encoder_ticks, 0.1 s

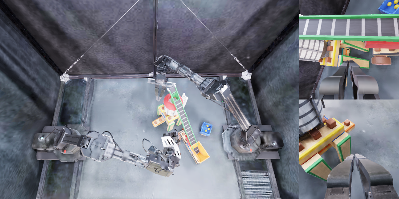R joints -45 54 -46 53 112 -114, 218 -14 122, -85 19 -49, 22 97 0, 0. L joints -16 44 -27 60 84 133, 30 -96 138, 84 -20 -50, -54 -39 -75, 0. Camera -188 18 1056, 40 2 -92, 0 -100 -2
1536,2659,1530,2654,3321,748,0,1864,2543,1746,2730,3002,3565,0

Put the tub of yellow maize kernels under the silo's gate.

1524,2652,1540,2653,3312,742,0,1860,2552,1739,2728,3001,3570,0
